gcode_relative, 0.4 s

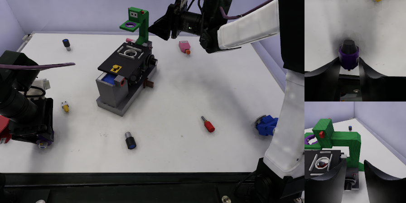R 485 -58 199, 45 89 1, 89 -45 0, 38. L 171 263 29, 26 3 -97, 15 -99 1, 38. Camera -85 -25 483, 64 -4 -76, -3 -100 3

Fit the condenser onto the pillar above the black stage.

T1 G91 G1 X-2.1 Y-1.7 Z1.2 A-0.1 B-0.1 C0.4 S40.0
T2 G91 G1 X0.0 Y0.0 Z0.0 A0.0 B0.0 C0.0 S0.0
